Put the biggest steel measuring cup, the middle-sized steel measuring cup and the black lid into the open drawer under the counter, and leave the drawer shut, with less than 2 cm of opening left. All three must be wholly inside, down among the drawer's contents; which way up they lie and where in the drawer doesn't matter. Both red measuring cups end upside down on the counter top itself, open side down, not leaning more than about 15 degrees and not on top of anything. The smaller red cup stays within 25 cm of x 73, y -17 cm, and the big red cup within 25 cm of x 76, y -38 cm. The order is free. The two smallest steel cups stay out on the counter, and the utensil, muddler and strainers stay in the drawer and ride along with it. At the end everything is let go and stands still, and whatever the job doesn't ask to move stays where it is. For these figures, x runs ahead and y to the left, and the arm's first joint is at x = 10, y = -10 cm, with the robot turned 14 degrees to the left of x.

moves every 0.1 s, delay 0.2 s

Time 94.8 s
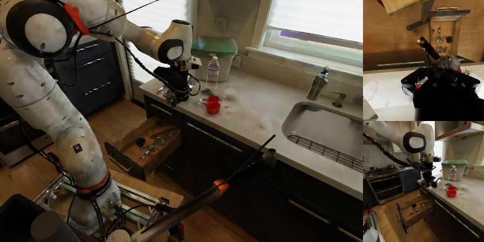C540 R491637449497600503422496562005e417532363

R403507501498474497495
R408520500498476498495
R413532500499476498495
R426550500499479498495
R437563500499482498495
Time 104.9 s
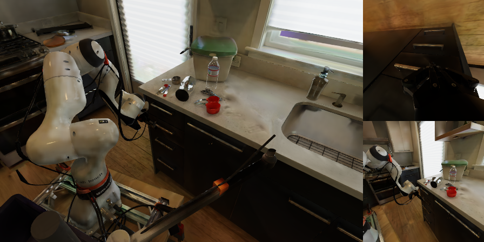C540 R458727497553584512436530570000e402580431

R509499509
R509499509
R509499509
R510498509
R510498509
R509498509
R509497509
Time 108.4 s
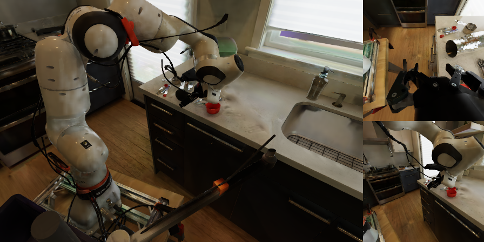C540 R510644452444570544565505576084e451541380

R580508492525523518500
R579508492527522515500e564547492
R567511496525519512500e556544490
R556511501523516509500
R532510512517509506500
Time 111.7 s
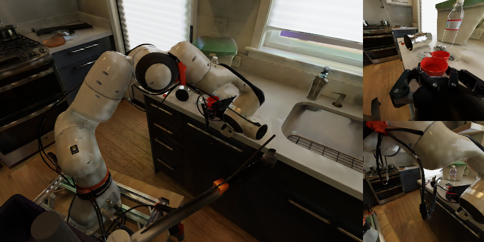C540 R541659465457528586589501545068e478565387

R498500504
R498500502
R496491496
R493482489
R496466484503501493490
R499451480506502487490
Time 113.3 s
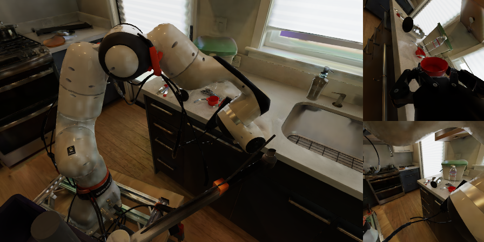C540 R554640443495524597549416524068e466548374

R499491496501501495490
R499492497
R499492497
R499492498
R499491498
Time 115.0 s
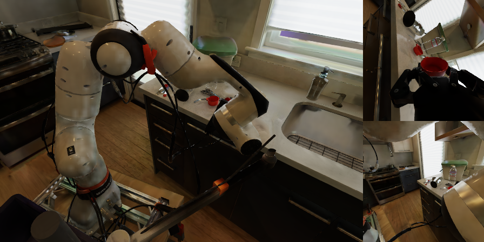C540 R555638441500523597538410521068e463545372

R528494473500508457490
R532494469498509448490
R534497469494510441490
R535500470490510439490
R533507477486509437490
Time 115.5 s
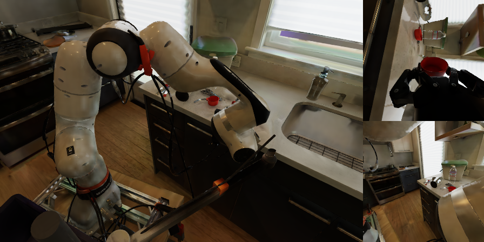C540 R566636431522518596488403521068e463545371

R532512483483507436490
R532522491480505435490
R533532498477503435490
R532539505477501439490
R531542513478499442490
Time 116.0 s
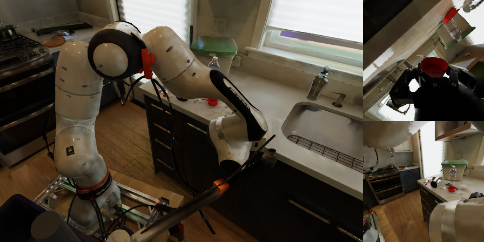C540 R577639424545510589427446543068e465547372

R528541518484498458490
R525540520490497473490
R520534518495497485490
R517527515498496491490
R513516511500497494490
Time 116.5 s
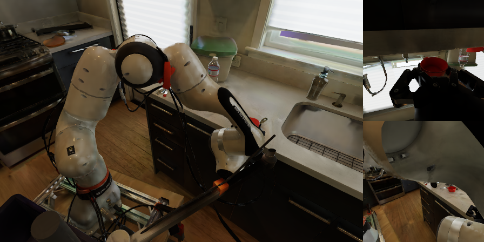C540 R584653427550506587414495550068e474556376

R511509509501497496490
R509503507501497496515
R507501507502497497515
R506500507502497497515
R505502506502498497510
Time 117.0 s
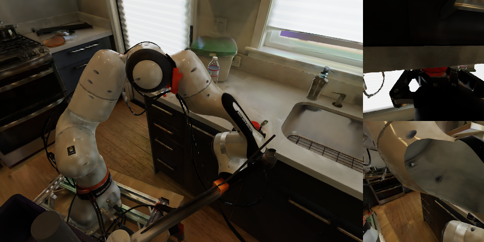C540 R586657428549506587413499549073e478560379

R505503506501498498500
R505503506501498498500
R504503506501497498500
R504503506501497498500
R504503506501497498500
R504503506501497498500
R504503506501497498500
R504504505501498498500
R496502491
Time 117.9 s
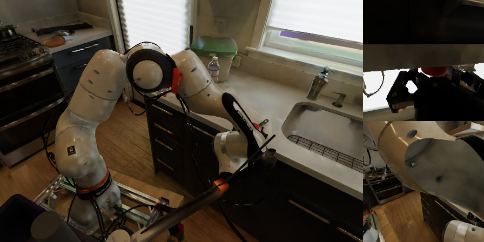C540 R586656429549505587413499549083e478560378

R488499476
R473490458499496504500
R458483444498493509500
R450472460495487522500
R448462482492483533500
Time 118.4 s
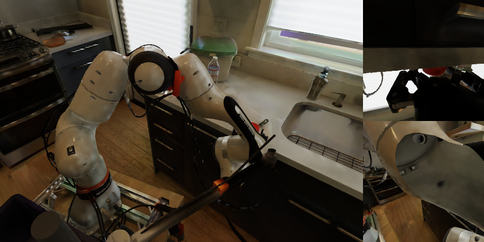C540 R583658422545507589411499545083e477559377

R448456506489480540500
R451458519485479543500
R454465525481481544500
R459472526477482544500
R464481528472486542500
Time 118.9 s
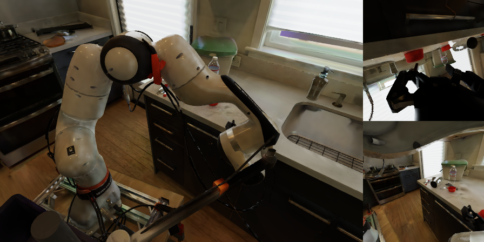C540 R565645420510530595410461521083e469550372

R467486530468488541500
R470492535463493536500
R473495539458497531500
R477498544454503524500
R480500547451507517500
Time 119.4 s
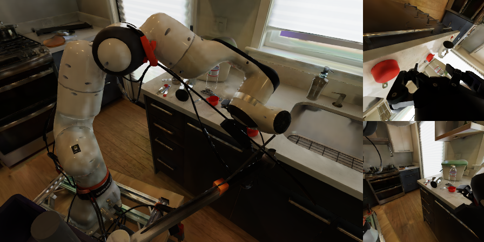C540 R551640434472559575433431529083e462547378

R486503550450514506500
R491504552451519498500
R496506555456525488500
R500506557460529481500
R504507556467532475500
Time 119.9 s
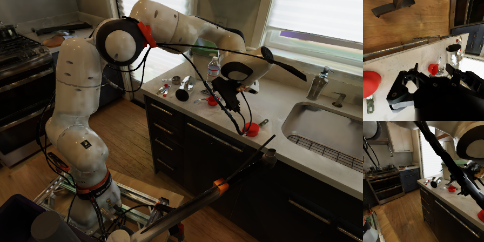C540 R542641455470590533447456573083e455547390

R507508556472533470500
R512519545480529472500
R516530535485524475500
R519534517491516483500
R523532504495510489500
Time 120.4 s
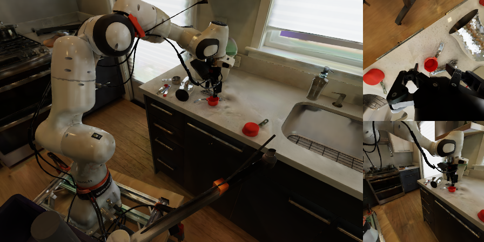C540 R539647477506600503470499595083e445549402

R521519496498506494500
R518505495499505496500
R513496497500504497500
R510492500501503497500
R508493500501503498500
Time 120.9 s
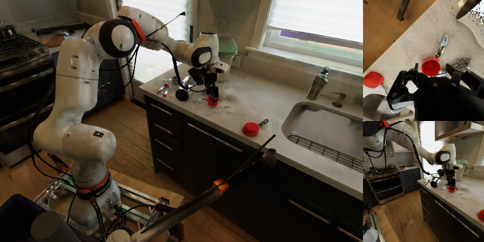C540 R542656478513599497476506597083e444554409

R507495499501503498500
R506496499501503498500
R506496498501503498500
R506496498501503498500
R506496498501503498500
R506496498501503498500
R506496499501503498500
R505496499
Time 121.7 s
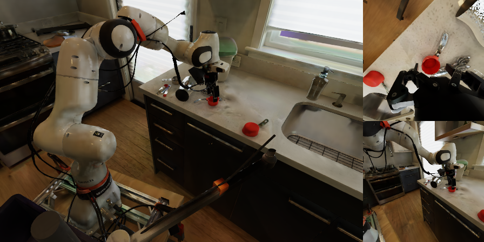C540 R543656478514599498477505597083e444554409

R503497499
R502498499
R502498499
R502498499
R502498499
R502498499
R501498499
hold
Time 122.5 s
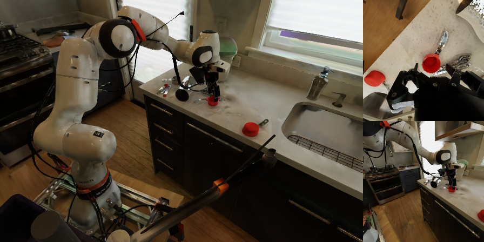C540 R544655478515599498478505598083e444554409

hold
hold
R501507500500503500500
R503516500500506500500
R504521500500505500500
R505525500500503500500
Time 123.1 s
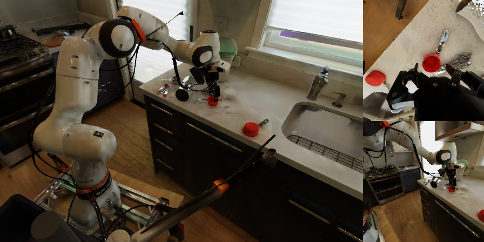C540 R545655478515599498481505598083e444555410

R503521501
R501515503
R499509504501501502460
R498505505502501502460
R497504505502501502460
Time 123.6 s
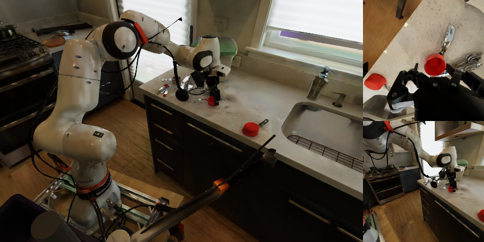C540 R546661476517599495483507598081e445557411

R497504505502500502460
R497504505502500502460
R497504505502500502460
R497504505502500502460
R497504505502500502460
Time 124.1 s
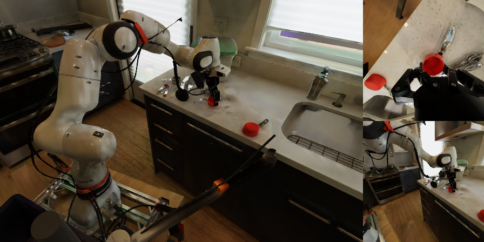C540 R546661476517599495484507598059e445557412

R498504505
R498503504
R498503503
R499503502
R497487500500503501490
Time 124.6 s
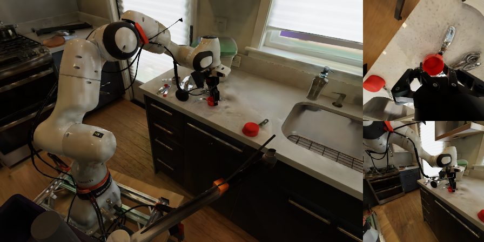C540 R546661477516599497484505599059e445556411

R496471498500507501490
R491470491500522501490
R485472483499535501490
R483479480498535501490
R483486481498530501490
R486492485497519501490
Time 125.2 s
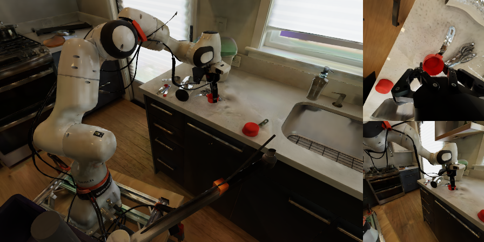C540 R545654477514599496510503599059e444555411

R489495486497511501490
R491495487497505501490
R492495487497503501490
R493495488497502501490
R492495488497501501490
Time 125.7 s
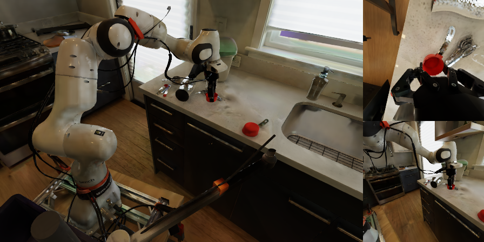C540 R543654476513599494525503597059e442555411

R492495489497501501490
R492495489497501501490
R492495489497501501490
R492495489497501501490
R492495489497501501490
R493495491
R495495494
R497496496
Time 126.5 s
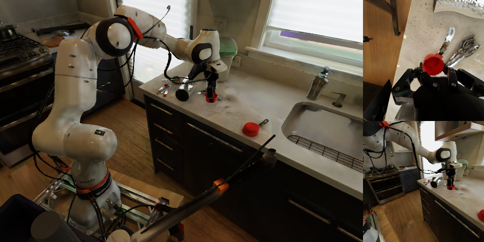C540 R542653474513599491526505596059e441554411

R498498497
R499499497
R499499498
R499499498
hold
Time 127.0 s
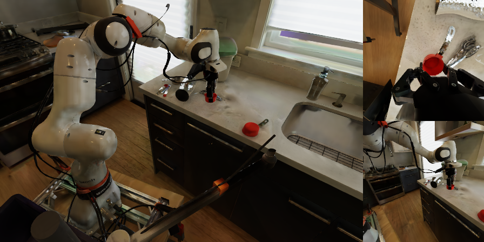C540 R541653473512599491526506596059e441554410

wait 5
R497499497500508500490
R495500494500515500490
R491500489500527500490
R487501486500536500490
R484503483501545500490
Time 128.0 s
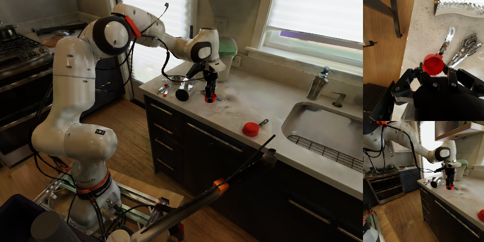C540 R540652471511599489538506592059e440553410

R482505482501551500490
R484514487502543500490
R488522492502532501490
R493526497502519501490
R497527501502510501490
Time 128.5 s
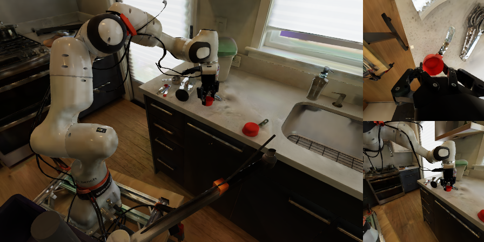C540 R535654464505599484580506559059e437552410

R502520504502505500490
R505515507502503499490
R507510509502501498517
R508508510502501498517
R508507510503500498517
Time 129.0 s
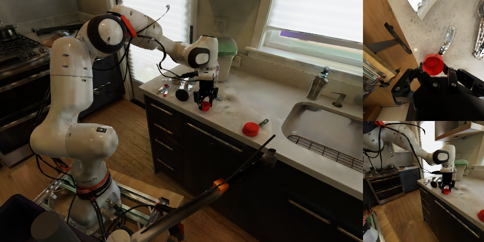C540 R532659462501598483585508552059e437553411

R508507510503500498512
R508507510503500498500
R507507510502500498500
R507507510502500498500
R506507508
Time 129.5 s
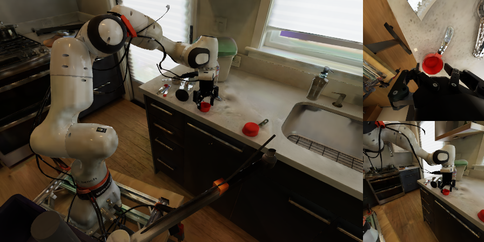C540 R532659462501599483585508552076e437553411

R506507507
R506506507
R506506507
R506505507
R506491509
R505476511
R504466509508502507508
R501458505514505516508
R501466497522507526506
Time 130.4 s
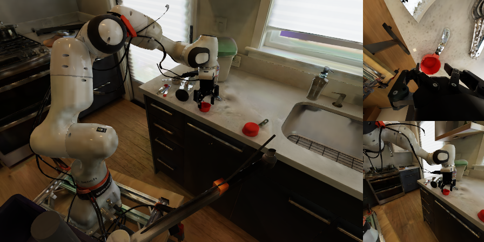C540 R533657464502599485585506552077e438553410

R504476491528507531500
R505486487533508530500
R504493487536509528500
R501495488538510524500
R498496489540511521500
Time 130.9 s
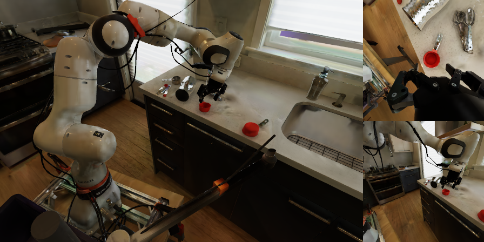C540 R534648459470594518587520544084e448550402

R496496488541513515500
R495495487542516511500
R495495487541519506500
R494495487541522503500
R494496489539524499500
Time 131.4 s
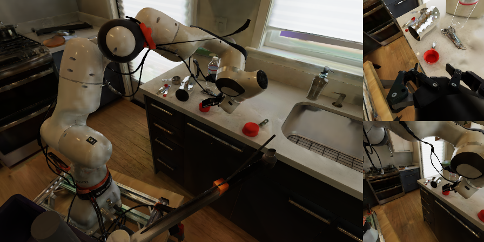C540 R536650453461566565591518536084e456549393

R495497489537526496500
R495499494532525494500
R496501498528523494500
R497502507520516495500
R499504515512510496500e505502497
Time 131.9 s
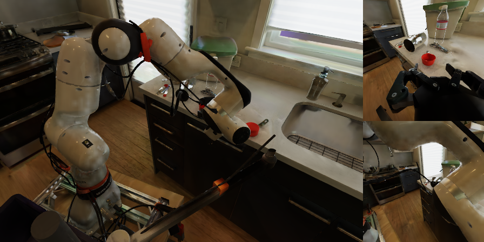C540 R535651449488531594599505511084e458546386

R502502513506505497500e504502498
R505500509504503497500
R508500502502503497500
R509500499501503498500
R508501498500503498500
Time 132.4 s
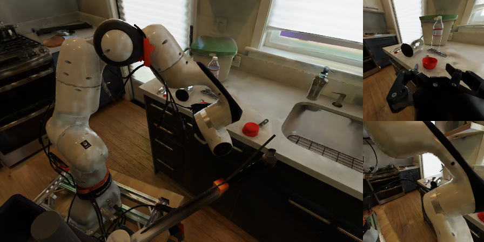C540 R532652454495521598600502505084e458546385

R508501498500502498500
R507501499500502498500
R507501499500502498500
R504506508500502498500
R502512517500502498500
R502518528500502498500
R503524535499502498500
R505526534499502498500
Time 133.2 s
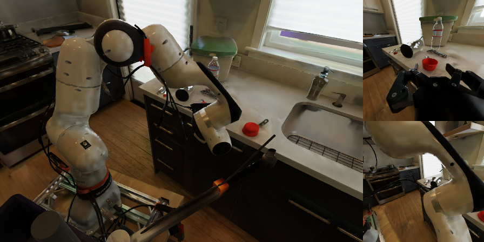C540 R532652457495520598600502505084e458547386

R508525530498502498500
R511521524498502498500
R513518519498502498500
R513514513498502497500
R513512508498502497500
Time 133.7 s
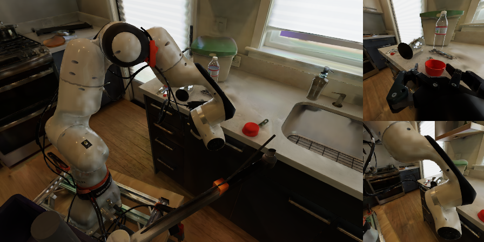C540 R529657467495519598600502504084e459549391

R513510505498502498460
R512509504499502498460
R512509503499502498460
R512509503499502498460
R511509503498501498460
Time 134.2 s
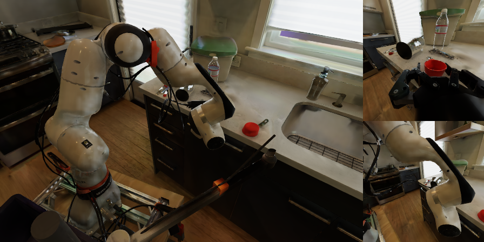C540 R530658468496519598600502504062e459550392

R511509503498501498460
R511509503498501498460
R511509503498501498460
R511509503
R510509503
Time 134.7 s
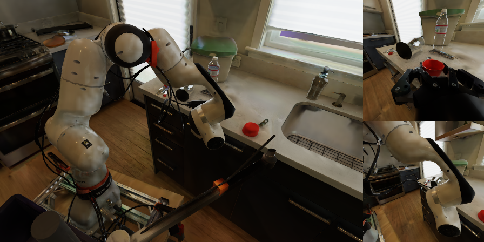C540 R530658468496520598600502504059e459550392

R508509502
R505509500
R501495496499501495490
R499480492499501490490
R502475488499500476490
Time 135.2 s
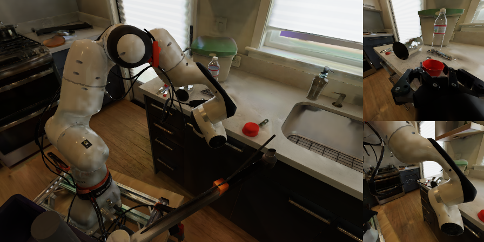C540 R533658470496520598600499504059e460551392

R504470486499499464490
R501470486501499465490
R497471487502499470490
R493476490502500482490
R491481493502500490490
